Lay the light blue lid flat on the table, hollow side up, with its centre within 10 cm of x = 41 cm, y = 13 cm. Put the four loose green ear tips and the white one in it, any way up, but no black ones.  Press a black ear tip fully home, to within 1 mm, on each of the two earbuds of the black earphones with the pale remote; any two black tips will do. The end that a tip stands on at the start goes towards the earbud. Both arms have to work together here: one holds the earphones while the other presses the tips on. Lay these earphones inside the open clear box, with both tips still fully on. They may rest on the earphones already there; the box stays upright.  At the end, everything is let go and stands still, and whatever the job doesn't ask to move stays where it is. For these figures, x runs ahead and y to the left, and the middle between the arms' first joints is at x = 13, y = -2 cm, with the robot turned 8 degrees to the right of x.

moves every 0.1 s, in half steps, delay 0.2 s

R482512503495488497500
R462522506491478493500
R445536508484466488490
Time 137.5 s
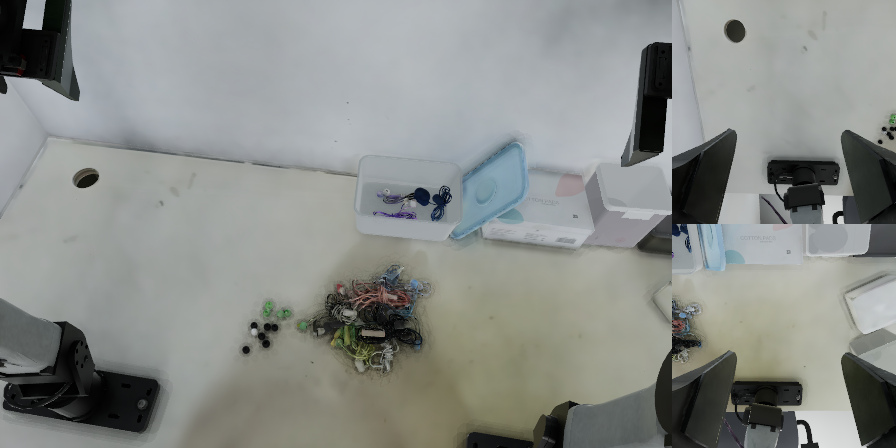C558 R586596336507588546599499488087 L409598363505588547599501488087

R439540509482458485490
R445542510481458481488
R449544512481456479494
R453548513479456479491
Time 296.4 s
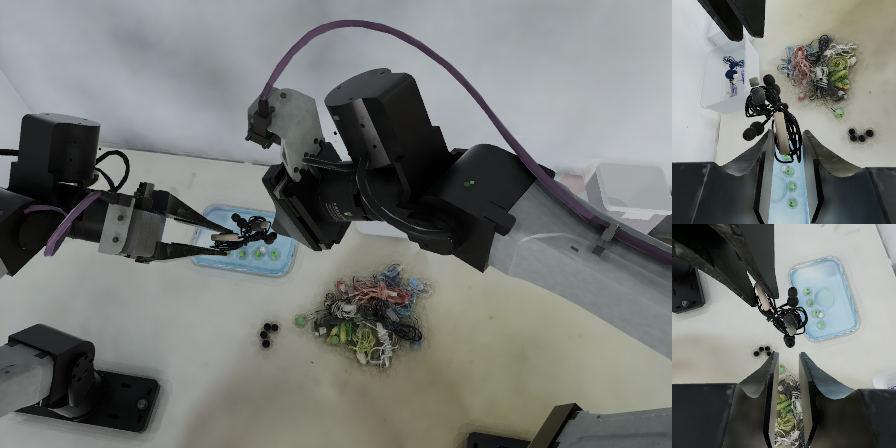C558 R481613327423555532541505591016 L465625326596527495483543411023

hold
hold
hold
hold
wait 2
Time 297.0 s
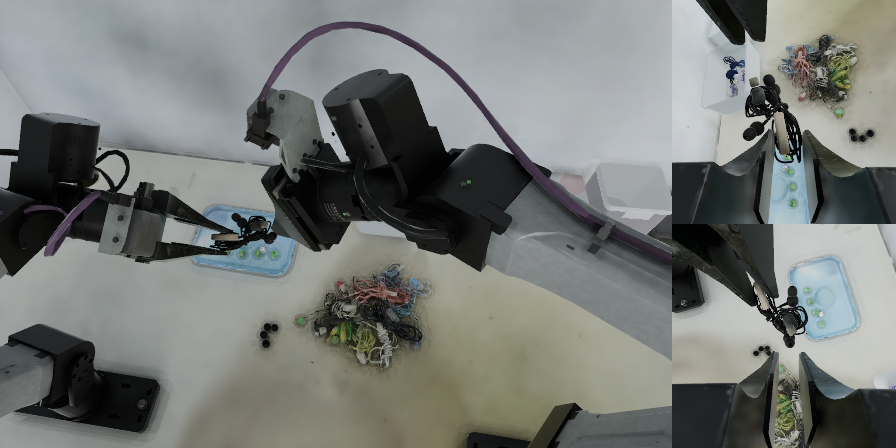C558 R481614327423555532541505591016 L465625326596527495483544412023

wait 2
R516498502500506502500 L516502510497498505490
R535498503500512502500 L531504522495494509490
R563496505500520502500 L551510541490488518490
R587498501500526500500 L562514562489478524490
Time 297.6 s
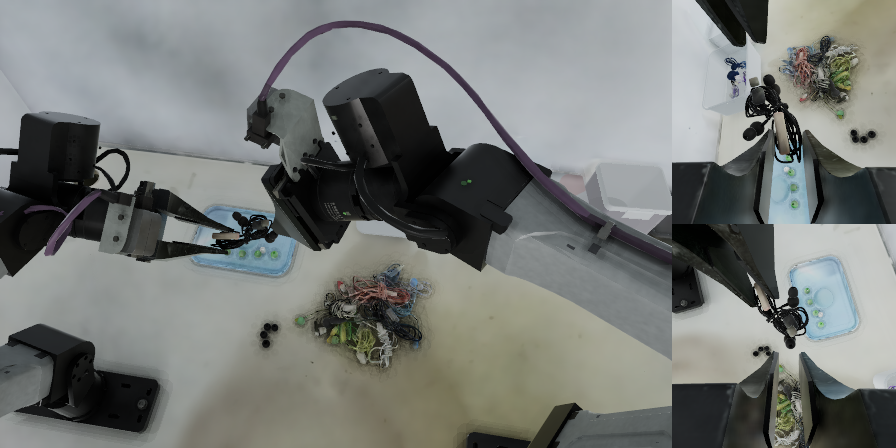C558 R482613328423555533542505591016 L467624326596527493482544412023

R589502497498526500500 L559508574492474525490
R592510495496528499500 L563492586498470525490
R596522494492530497500 L566484589501468522490
R598528494489530496500 L567486585501470522490
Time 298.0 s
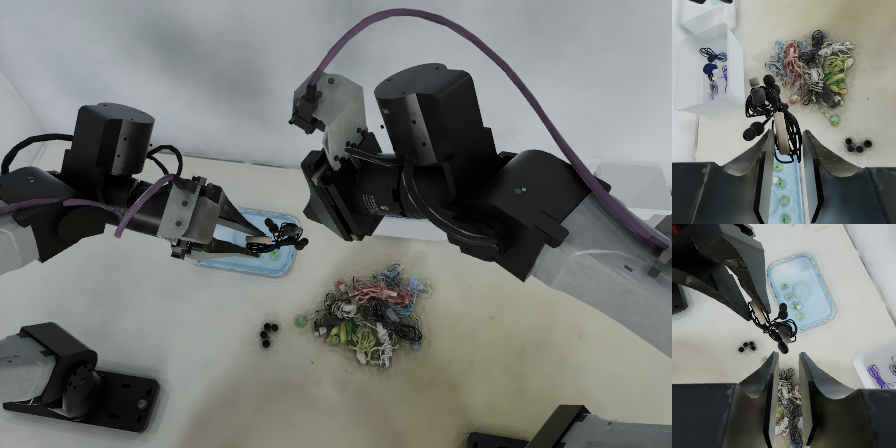C558 R492609330426551543552503586016 L476630329592538492479532407023

R600526493489530496500 L567494585500468524490
R600524491489530496500 L567498587498468527490
R596528490489530496500 L567496583498470525490
R595530488489530496500 L564500580496470527490
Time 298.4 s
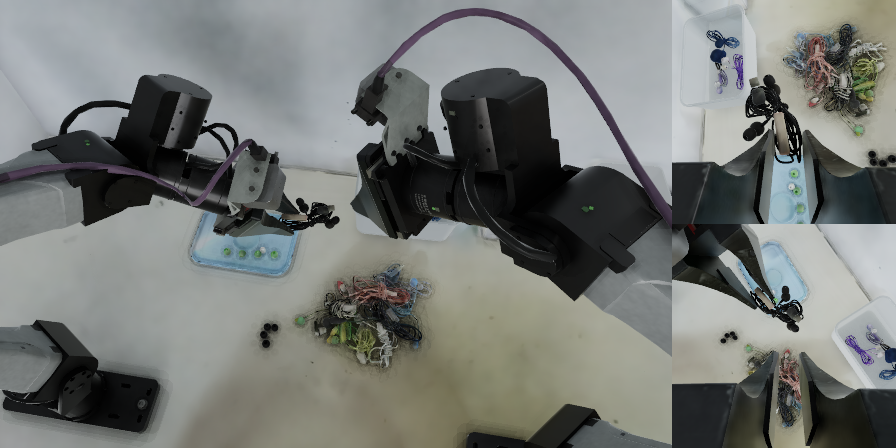C558 R506608332433551554564503577016 L487631338587549498484526405023

R597532488490530497500 L561508574494470529490
R593532488490528497500 L557512569492472531490
R593530486488528498500 L552518563491472532490
R589530485488526498500 L547520560491474532490
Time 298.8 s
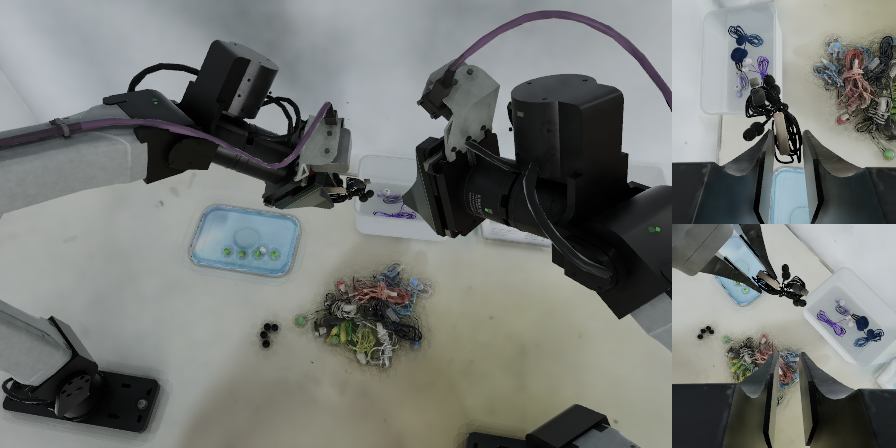C558 R524607334445550566578502563016 L501630350581559505491521403023

R585532484488522498500 L543522556491474532490
R580530482490520499500 L540524551490478530490
R576530481490518499500 L535528545490480528490
R568530480490514501500 L528530538492482525490
